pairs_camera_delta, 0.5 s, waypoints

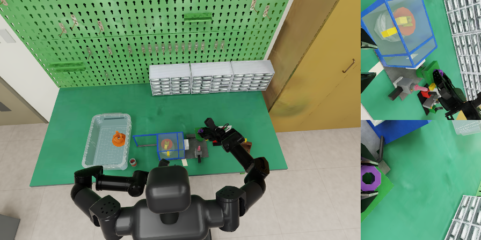R 145 86 1477, -59 -6 80, 62 -66 41, 35. L -56 277 1252, 36 -32 88, 90 36 -23, 33. Camera 1425, -1 -53 -85

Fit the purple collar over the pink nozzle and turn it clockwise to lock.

R: position x=-12 y=+30 z=-105 rotation rx=+0.7 ry=+0.3 rz=+0.1 grip=-16 | L: position x=+0 y=+0 z=+0 grip=+1
